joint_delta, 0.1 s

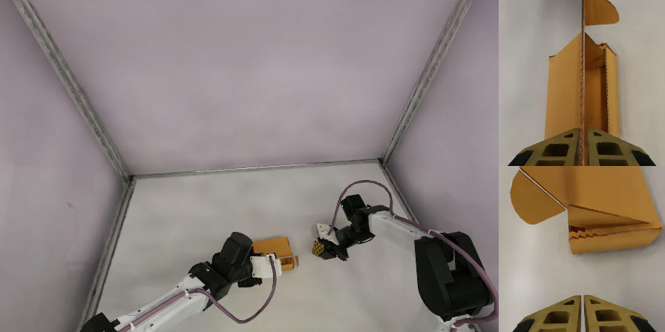R joints 6 105 64 -46 -47 -81, 309 -148 80, -4 73 -68, 100 0 -6, 0. L joints -41 83 47 -9 9 50, 273 28 122, 41 -58 -70, -88 -7 -46, 1. Camera -41 63 884, 68 -2 -73, -7 -100 -3

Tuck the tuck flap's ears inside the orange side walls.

R510483488533504513500 L494500479535483501499
